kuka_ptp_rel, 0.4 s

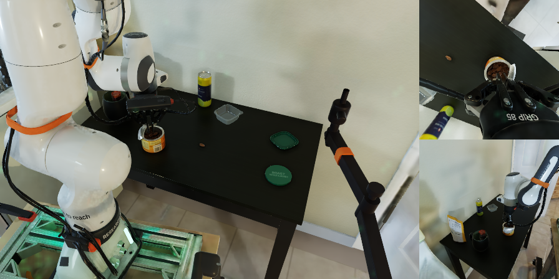R joints -10 7 13 -151 -5 159 -15, 429 28 81, -1 -1 -100, -38 93 -1, 12. Camera -369 -355 792, 73 15 -66, 21 -98 1

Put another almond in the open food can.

PTP_REL {A1 0.06, A2 0.53, A3 -0.17, A4 0.03, A5 -0.82, A6 0.57, A7 0.78}
GRIP(0.3)
